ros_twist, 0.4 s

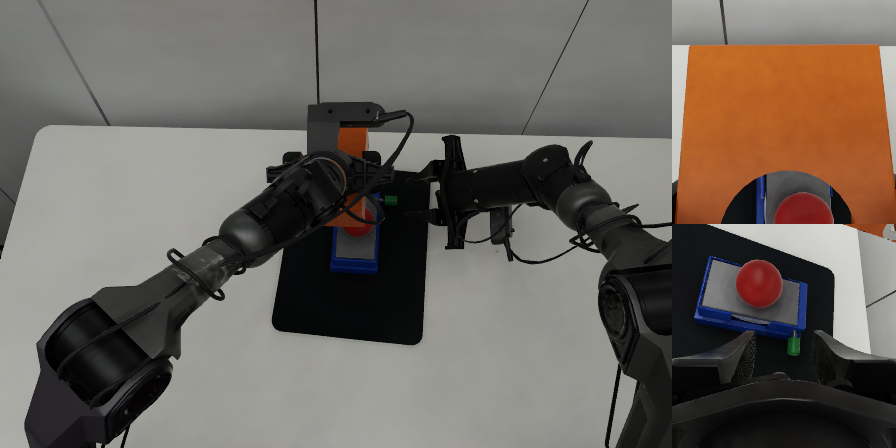R 433 -105 125, 24 68 -70, 94 2 33, 43. L 437 14 211, 62 -13 -78, -7 -99 12, 77. Camera -11 13 952, 44 0 -90, 1 -100 0

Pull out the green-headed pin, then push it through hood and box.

right_twist: {linear: {x: 0.043, y: -0.024, z: -0.053}, angular: {x: -0.05, y: 0.08, z: -0.12}}
right_gripper: {position: 0.044}
left_twist: {linear: {x: 0.017, y: -0.008, z: -0.046}, angular: {x: 0.16, y: 0.09, z: 0.08}}
left_gripper: {position: 0.062}
